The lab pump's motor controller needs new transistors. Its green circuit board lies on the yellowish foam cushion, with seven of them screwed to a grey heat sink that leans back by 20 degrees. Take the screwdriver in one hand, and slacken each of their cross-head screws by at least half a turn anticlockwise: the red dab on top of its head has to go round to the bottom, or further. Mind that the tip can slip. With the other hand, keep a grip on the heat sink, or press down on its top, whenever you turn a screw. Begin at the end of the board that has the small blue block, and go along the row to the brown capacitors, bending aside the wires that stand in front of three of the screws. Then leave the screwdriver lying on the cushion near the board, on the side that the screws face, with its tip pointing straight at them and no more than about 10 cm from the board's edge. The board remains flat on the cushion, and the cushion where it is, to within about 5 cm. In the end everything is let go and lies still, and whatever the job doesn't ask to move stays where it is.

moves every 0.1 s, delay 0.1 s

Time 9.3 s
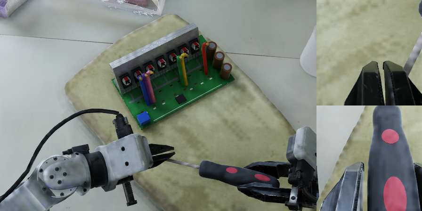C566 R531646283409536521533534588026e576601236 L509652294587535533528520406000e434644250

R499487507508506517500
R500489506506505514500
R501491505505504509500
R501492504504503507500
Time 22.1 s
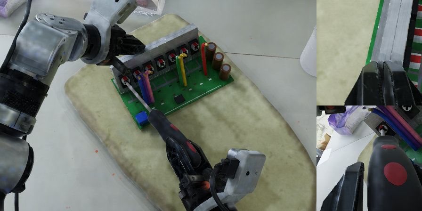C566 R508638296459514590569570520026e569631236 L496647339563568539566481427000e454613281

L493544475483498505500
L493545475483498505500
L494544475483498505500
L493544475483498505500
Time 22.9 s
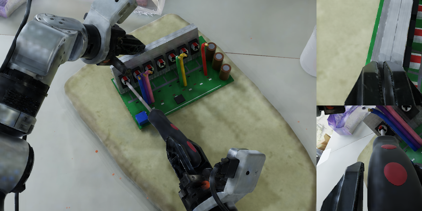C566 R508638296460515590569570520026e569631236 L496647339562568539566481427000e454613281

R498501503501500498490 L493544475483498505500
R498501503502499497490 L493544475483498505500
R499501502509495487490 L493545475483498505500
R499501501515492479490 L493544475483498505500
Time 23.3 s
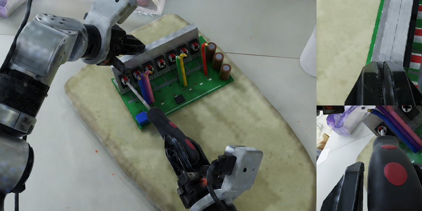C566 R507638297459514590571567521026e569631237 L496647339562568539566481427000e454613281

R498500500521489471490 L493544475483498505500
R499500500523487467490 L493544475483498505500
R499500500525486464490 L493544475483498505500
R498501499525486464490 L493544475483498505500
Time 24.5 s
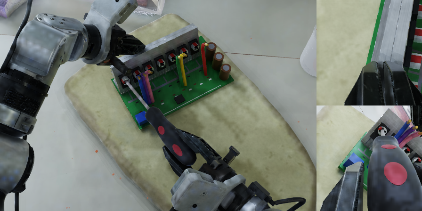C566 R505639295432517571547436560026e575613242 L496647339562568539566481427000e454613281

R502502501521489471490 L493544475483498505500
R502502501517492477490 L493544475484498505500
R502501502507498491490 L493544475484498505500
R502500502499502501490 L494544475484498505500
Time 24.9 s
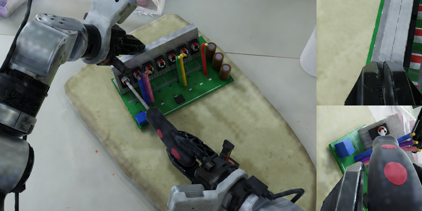C566 R505640295429524566515413548026e575609243 L496647339562568539566481427000e454613281

R503500502497503504490 L493544475483498505500
R502500502498502503490 L493544475483498505500
R502500502 L493544475483498505500
R502500502 L493544475483498505500
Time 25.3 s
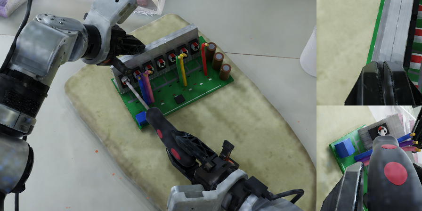C566 R505640295429524567517414549026e575609243 L496647339562568539566481427000e454614281

R502500502 L493544475483498505500
R502500502 L493544475483498505500
R502500502 L493544475483498505500
R502500502 L493544475483498505500
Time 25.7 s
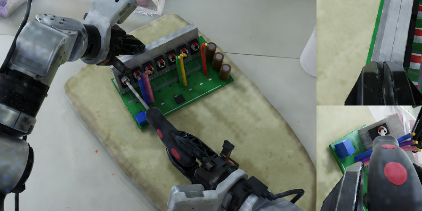C566 R505640295429524567517414549026e575610243 L496647339563568539566481427000e454613281

R502500502 L493544475483498505500
R503500498 L493544475483498506500
R503500495501499499490 L493544475484498506500
R502499495496502506490 L493545475484498506500
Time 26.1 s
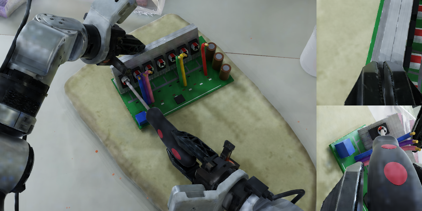C566 R505640294429523567518415549026e575610243 L496647339563568539566481427000e454613281

R501499498490505514490 L494544475484498505500
R500499499483509525490 L493544475483498505500
R499498500479512532490 L494544475483498505500
R500498500476513535490 L493544475483498505500
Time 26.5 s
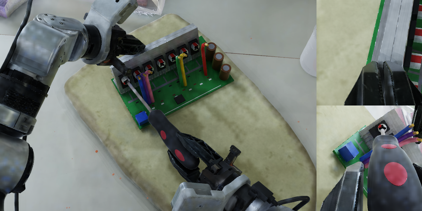C566 R506640294431518570538427556026e575611241 L496647339562568539566481427000e454613281

R500497501476513535490 L493544475483498505500
R501497502476513535490 L493544475483498505500
R501497502476513535490 L493544475483498505500
R501497501476513535490 L493544475484498505500
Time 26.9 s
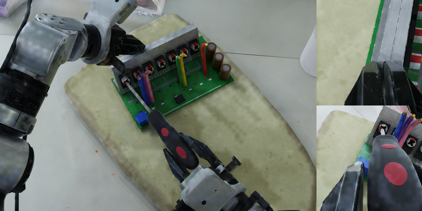C566 R506639294437510577571468562026e574617240 L496647339562568539566481427000e454613281

R501498501476514535490 L493544475484498505500
R501498501476514536490 L494544475484498505500
R501498500476513536490 L493544475483498505500
R501498500476513535490 L493544475483498505500
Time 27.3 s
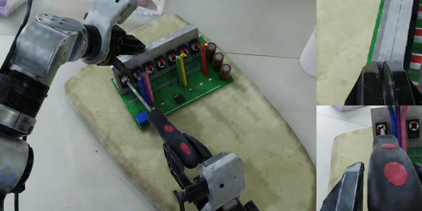C566 R506639295448508585585519550026e572624238 L496647339562568539566482427000e454614281

R501498499476513535490 L493544475483498505500
R501498499480511530490 L493544475483498505500
R500499499483509525490 L493544475483498505500
R500499499490505514490 L493544475483498505500
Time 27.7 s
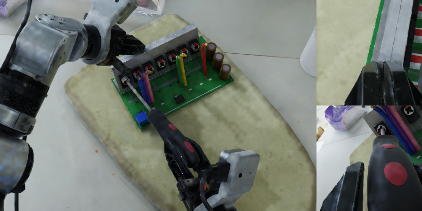C566 R507639296458512590575561526026e570630237 L496647339563568539566481427000e454614281

R500499499496502507490 L493545475483498505500
L493544475483498505500
L493544475483498506500
R500498499 L493544475483498506500
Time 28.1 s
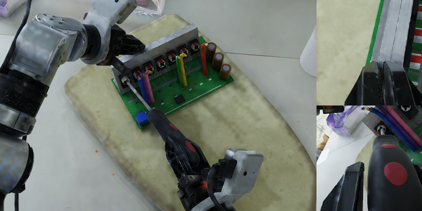C566 R507639296460514591570569520026e569632236 L496647339563568539566481427000e454613281

R499498499 L493545475483498506500
R499499499 L493545475483498505500
L493544475484498505500
L493544475484498505500
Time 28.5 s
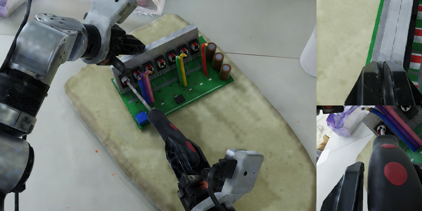C566 R508639296460514591569569520026e569632236 L496647339563568538566481427000e454613281

L494544475484498505500
L493544475483498505500
L493544475483498505500
L493544475483498505500
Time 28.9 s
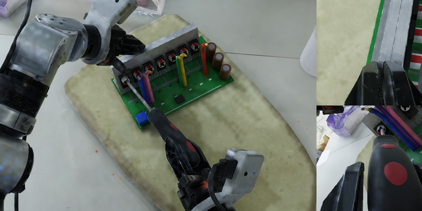C566 R508639296460514591569569520026e569632236 L496647339563568539566481427000e454614281

L493544475483498505500
L493544475483498505500
R499499501 L493544475483498506500
R498499502499500500490 L493544475483498506500
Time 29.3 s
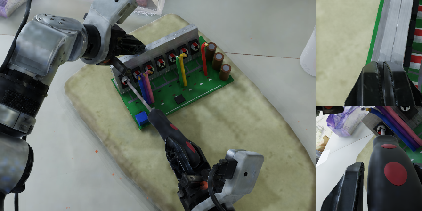C566 R508639296460514591569569520026e569632236 L496647339563568538565481427000e454613281

R498499503500499498490 L493545475483498506500
R498500503501498497490 L493545475483498505500
R498501503508495487490 L493544475483498505500
R498501503514492479490 L494544475484498505500
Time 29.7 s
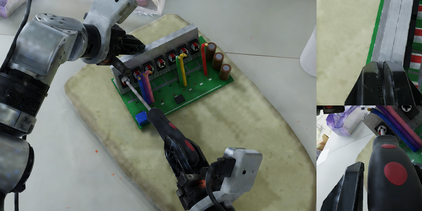C566 R507638296460514590571567521026e569631237 L496647339563568538566481427000e454613281

R497501502521488469490 L493544475484498506500
R497501501525486465490 L494544475484498505500
R498501500526485462490 L493544475483498505500
R498501501527485461490 L494544475483498505500
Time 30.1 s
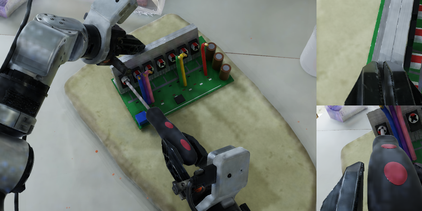C566 R506638296451509587584531544026e571625239 L496647339562568539566481427000e454613281

R498501500527485461490 L493544475483498505500
R499501500527485461490 L493544475483498505500
R499501501527485461490 L494544475483498505500
R499502501526485461490 L493544475483498505500
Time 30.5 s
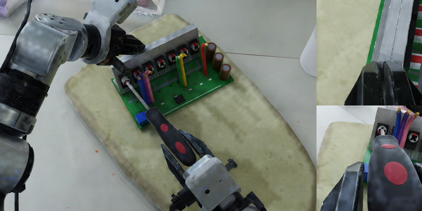C566 R505639295439510579575475561026e574618241 L496647339563568539566481427000e454613281

R499502501526486462490 L493544475484498505500
R500502501527486462490 L493544475484498505500
R500503501526487460490 L494544475484498505500
R501503501526489459490 L494544475483498505500
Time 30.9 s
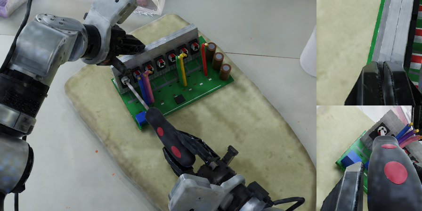C566 R504640295431518570539428557026e574612243 L496647339562568539566481427000e454614281

R502503502520494466490 L493544475483498505500
R503503503516498473490 L493544475483498505500
R505502504506503488490 L494544475483498505500
R506502506499507499490 L493544475483498505500
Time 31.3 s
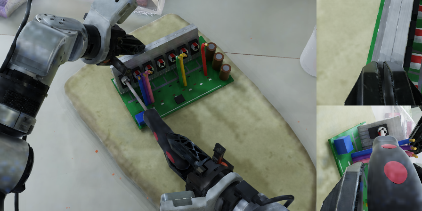C566 R503640294432528568503409541026e574610245 L496647339563568539566481427000e454613281

R507501506496507503490 L493544475483498505500
R507501506498505501490 L493544475484498505500
R507502506499504499490 L493544475484498506500
R507502506500503499490 L494544475483498506500
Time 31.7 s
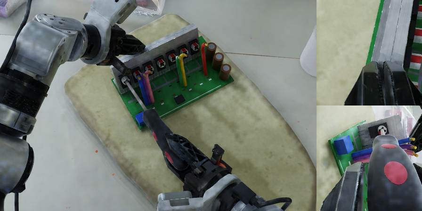C566 R503640294433528569506410543026e574611246 L496647339563568539566481427000e454613281

R507502506500503499490 L493544475483498505500
R507502506500503499490 L493545475483498505500
R507502506500503498490 L493544475484498505500
R506502505500503498490 L493544475483498505500
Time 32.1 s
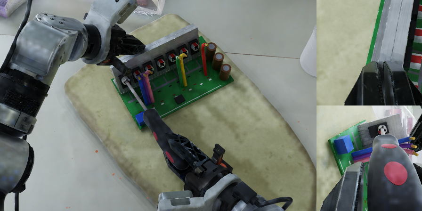C566 R503640294433528569507410543026e574611246 L496647339562568539566481427000e454613281

R505502504 L494544475483498505500
R503501503 L493545475483498505500
R503501503 L493544475484498505500
R502501503 L493544475484498505500
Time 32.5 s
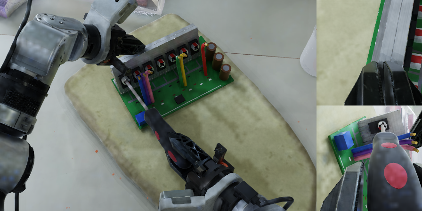C566 R504640294435529570507410543026e574611246 L496647339562568539566481427000e454613281

R502501503 L494544475483498505500
R502501502 L493544475483498505500
R501500502 L493544475483498505500
R501500502 L494544475483498505500
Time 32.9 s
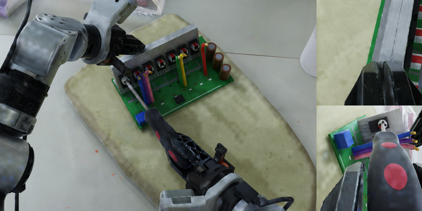C566 R504640294435529570507410543026e574611246 L496647339562568539566481427000e454613281

R501500502 L493544475483498505500
R502499499501499498490 L493544475483498505500
R503498495502497497490 L494544475484498505500
R509494490496497507490 L493544475484498505500
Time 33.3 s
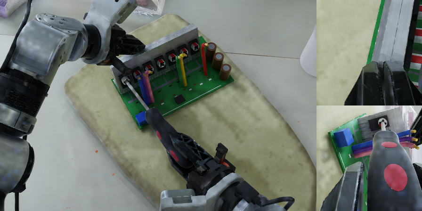C566 R505641294436530571506410543026e574609245 L496647339562568539566481427000e454613281

R513491485489498518490 L493544475484498505500
R518487486481497528490 L494544475483498505500
R519482489480496532490 L494544475483498505500
R521483498478499534490 L493544475483498505500
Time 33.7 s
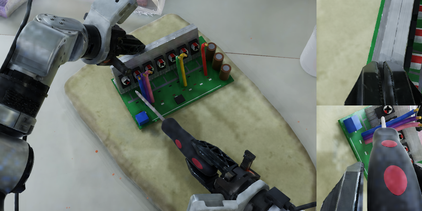C566 R513640291431528567520419555026e576601237 L496647339562568539566481427000e454614281

R521485504476503535490 L493544475483498505500
R519490511474510535490 L493544475483498505500
R517493515473515534490 L493544475483498505500
R502497515472521535490 L493544475484498505500
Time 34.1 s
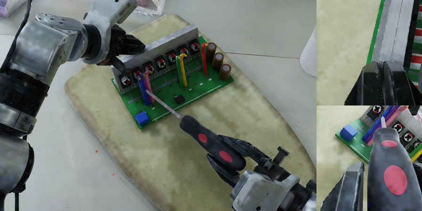C566 R520636292427519565550450571026e576598234 L496647339563568539566481427000e454613281

R489500513472524535490 L493544475484498506500
R481502506472523535490 L493544475484498505500
R481503501473521535490 L493544475483498505500
R483500496475518534490 L494544475483498505500
